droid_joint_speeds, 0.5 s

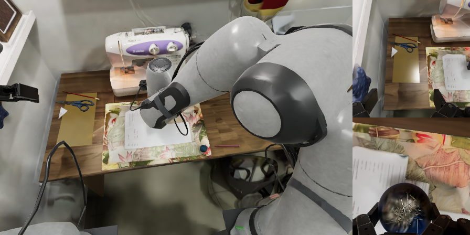R joints 32 21 0 -130 -3 158 25, 484 -1 52, 12 4 -99, 15 -99 -2, 79. L joints 4 -63 6 -161 0 126 8, 352 354 392, 48 -2 -88, -2 -100 1, 88. Camera -18 6 817, 54 -9 -84, -13 -99 3

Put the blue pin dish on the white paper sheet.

[0.17, 0.12, 0.01, 0.20, -0.03, -0.10, 0.21, 0.56, 0.00, 0.00, 0.00, 0.00, 0.00, 0.00, 0.00, 0.00]
